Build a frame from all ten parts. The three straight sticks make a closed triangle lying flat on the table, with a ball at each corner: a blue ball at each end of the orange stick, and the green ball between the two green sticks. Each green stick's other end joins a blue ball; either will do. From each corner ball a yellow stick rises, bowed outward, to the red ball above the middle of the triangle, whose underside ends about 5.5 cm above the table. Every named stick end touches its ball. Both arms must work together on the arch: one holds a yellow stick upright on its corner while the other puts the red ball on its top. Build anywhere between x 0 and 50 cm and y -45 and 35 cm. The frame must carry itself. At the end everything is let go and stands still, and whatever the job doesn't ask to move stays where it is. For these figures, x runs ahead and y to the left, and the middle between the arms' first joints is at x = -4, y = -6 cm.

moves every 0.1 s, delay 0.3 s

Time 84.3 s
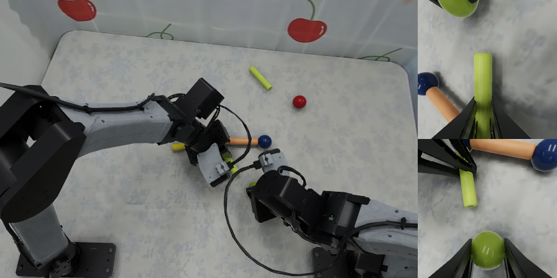C566 R525672292464581546591521535035 L511675312556583493423548459016

R493494504503498502490 L509484501503503493490
R494494504503499502490 L509485501503503493490
R494495504503499502490 L508485501503503494490
R495495504502499501490 L506487501502502495490
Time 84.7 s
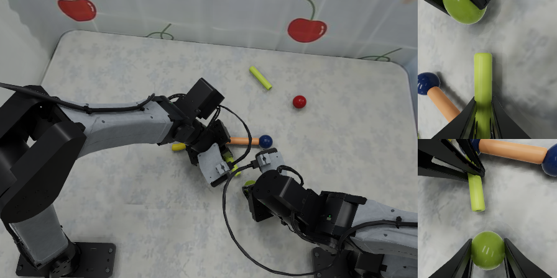C566 R523672293461579547590523536035 L512675312556582493423549460016

R496496504 L504490501502501497490
R497497503 L503495501
R497496503
R497496503
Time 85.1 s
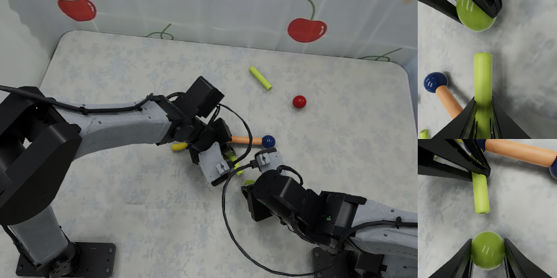C566 R522671293460579547590523537035 L514671313560579493425554463016

R497496503
R498496503
R499497502
hold
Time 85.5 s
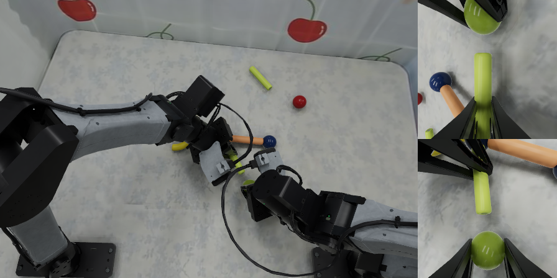C566 R522671293460579547590523538035 L514671312561579494425555463016

hold
hold
R501502501 L502500497500501500490
R503503501500501499490 L505500493500502500490
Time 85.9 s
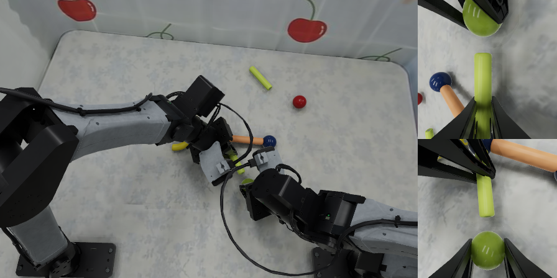C566 R521670293459578547589523539035 L514671312561579494425555463016

R503503501 L504500494
R502503501 L503500496
R502503501
R502503501
R502502501
R502501501
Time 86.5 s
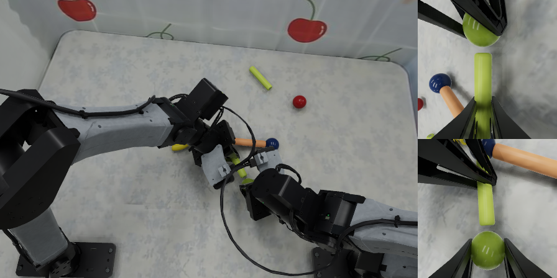C566 R521671293460578547589523538035 L515671311561579492424555465016

R502501500
R502501500
R502502500
R502501500
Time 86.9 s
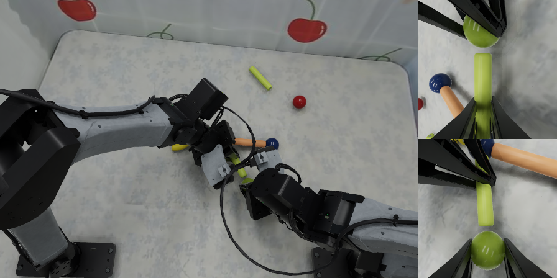C566 R522671294460578548590523538035 L515671311561579492424555465016

R502501499
R501501499
R501502499
R501501499
R501501499
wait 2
L501500499
L502501497500501501490
L501500497
L501501497
L501500498
L501500498
L501501498
L501500498
L501501498
L500501498
L500501498
L500501498
hold
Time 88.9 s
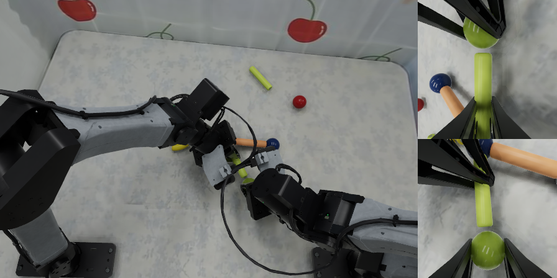C566 R522671294461578548590522538035 L516671310560580493424555465016

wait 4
L501501497
L501501496499501500490
L501501496
L501501497
L501501497
L501501497
L500501498
L500501498
L500500498
hold
hold
hold
L502500496499501499490
L504500494499502499490
L503500494
L502501494
R499499501 L502501496
R498498501 L502500499
R498498501 L500500501
